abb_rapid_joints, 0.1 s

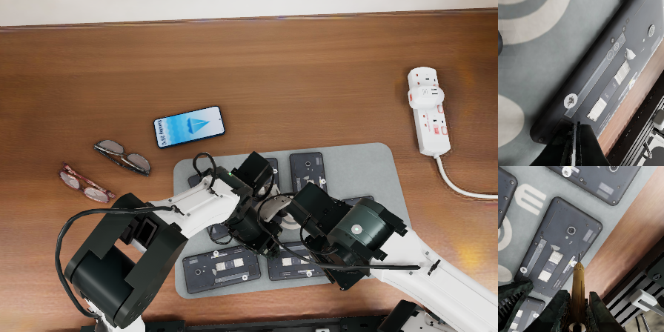R joints 43 71 53 -73 0 99, 130 -124 119, -2 -1 -100, -82 -57 2, 10. L joints -41 110 57 -38 41 1, 162 -30 22, -43 -50 -75, -48 -57 66, 0. Camera 35 20 886, 34 0 -94, -3 -100 -1
T_ROB_R: MoveAbsJ [43.1,70.7,52.7,-72.9,0.2,99.1], vmax, fine, tool0;
T_ROB_R: g_MoveTo 10.0;
T_ROB_L: MoveAbsJ [-40.8,109.8,57.1,-38.4,41.4,0.7], vmax, fine, tool0;
T_ROB_L: g_MoveTo 0.0;

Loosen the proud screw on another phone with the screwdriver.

T_ROB_R: MoveAbsJ [44.7,70.3,51.5,-71.7,0.3,100.5], vmax, fine, tool0;
T_ROB_R: g_MoveTo 0.0;
T_ROB_L: MoveAbsJ [-41.1,110.3,57.3,-38.5,39.7,1.0], vmax, fine, tool0;
